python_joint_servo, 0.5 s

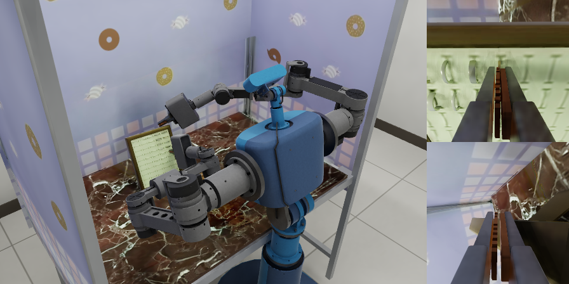R joints 20 103 -42 -83 -31 -95, 576 104 231, 47 74 -49, -27 -41 -87, 2. L joints 4 78 -103 -7 87 4, 486 118 142, 88 -6 -48, -47 7 -88, 1. Camera -654 850 1108, 63 -53 -56, -64 -76 0
right.servo_j([0.347, 1.792, -0.734, -1.446, -0.539, -1.663])
right.gripper.move(0.002)
left.servo_j([0.072, 1.358, -1.792, -0.131, 1.520, 0.071])
left.gripper.move(0.001)

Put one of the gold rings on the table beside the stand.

left.servo_j([0.029, 1.433, -1.849, -0.220, 1.637, 0.065])
left.gripper.move(0.000)
